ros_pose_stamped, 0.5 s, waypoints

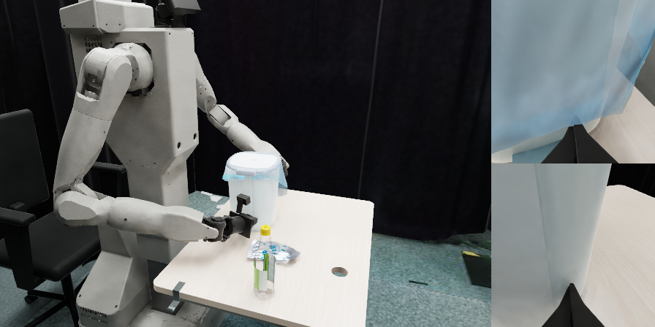R 407 -22 52, 35 90 -26, 93 -36 1, 0. L 340 175 54, -26 -93 -26, -96 27 1, 0. Camera 771 -1126 698, -32 88 -34, 94 34 0
right_pose: {position: {x: 0.4070, y: -0.0222, z: 0.0520}, orientation: {x: -0.652, y: -0.451, z: -0.504, w: 0.342}}
right_gripper: {position: 0.0000}
left_pose: {position: {x: 0.3403, y: 0.1754, z: 0.0543}, orientation: {x: 0.481, y: -0.632, z: 0.365, w: 0.486}}
left_gripper: {position: 0.0000}

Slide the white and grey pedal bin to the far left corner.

right_pose: {position: {x: 0.4559, y: 0.0156, z: 0.0567}, orientation: {x: -0.643, y: -0.454, z: -0.506, w: 0.353}}
left_pose: {position: {x: 0.3478, y: 0.1688, z: 0.0550}, orientation: {x: 0.491, y: -0.619, z: 0.378, w: 0.483}}
